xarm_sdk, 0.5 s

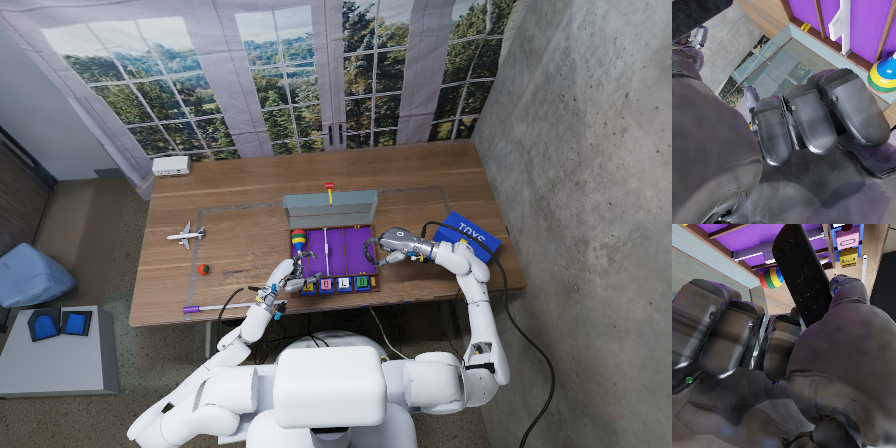R 444 -130 188, -9 57 -81, -81 -52 -27, 39, tips -47 -143 242, -44 -192 243, -15 -141 140, 8 -146 132, 23 -149 128. L 398 52 201, 23 -90 -37, 96 26 -3, 51, tips -67 131 234, -66 190 233, -27 144 136, -6 144 133, 13 147 129. Camera -112 -8 1353, 51 0 -86, 0 -100 0
right.set_servo_cartesian([443.6, -130.3, 187.8, -161.5, 30.8, -47.8])
right.set_gripper_position(353)
right.move_thumb(-47.1, -143.1, 242.2)
right.move_index(-44.2, -191.7, 242.6)
right.move_middle(-14.6, -140.6, 139.9)
right.move_ring(8.3, -145.9, 132.0)
right.move_little(23.1, -149.1, 128.3)
left.set_servo_cartesian([398.0, 52.3, 200.7, -175.0, 68.1, 110.0])
left.set_gripper_position(467)
left.move_thumb(-67.0, 130.8, 233.9)
left.move_index(-66.3, 189.9, 233.4)
left.move_middle(-27.3, 143.9, 136.2)
left.move_ring(-5.5, 143.6, 133.5)
left.move_little(13.2, 146.7, 129.0)

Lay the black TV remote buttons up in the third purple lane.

right.set_servo_cartesian([481.7, -107.6, 143.7, -160.1, 2.7, -30.9])
right.set_gripper_position(0)
right.move_index(-44.1, -191.5, 242.5)
left.set_servo_cartesian([387.5, 208.8, 194.3, -178.9, 38.4, 109.2])
left.set_gripper_position(494)
left.move_thumb(-66.9, 131.0, 233.9)
left.move_index(-66.3, 189.8, 233.4)
left.move_ring(-5.5, 143.6, 133.4)
left.move_little(13.2, 146.7, 128.9)
